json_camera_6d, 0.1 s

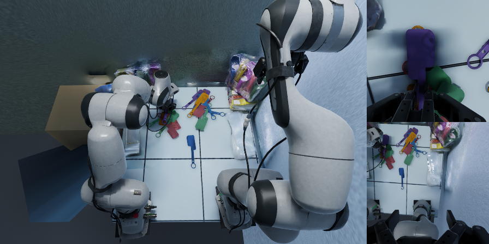R 299 -135 719, 1 48 88, 100 -7 3, 90. L -108 -68 1363, 1 48 88, 99 13 -8, 15. Camera 1183, -1 -48 -88
{"right": {"position": [0.299, -0.135, 0.719], "rotation": [-0.072, -0.874, 0.481, 0.997, -0.066, 0.029], "gripper": 0.090}, "left": {"position": [-0.108, -0.068, 1.363], "rotation": [0.156, -0.866, 0.474, 0.988, 0.134, -0.080], "gripper": 0.015}}

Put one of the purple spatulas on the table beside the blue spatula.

{"right": {"position": [0.299, -0.135, 0.719], "rotation": [-0.072, -0.874, 0.481, 0.997, -0.066, 0.028], "gripper": 0.090}, "left": {"position": [-0.109, -0.066, 1.358], "rotation": [0.158, -0.866, 0.474, 0.987, 0.136, -0.081], "gripper": 0.000}}
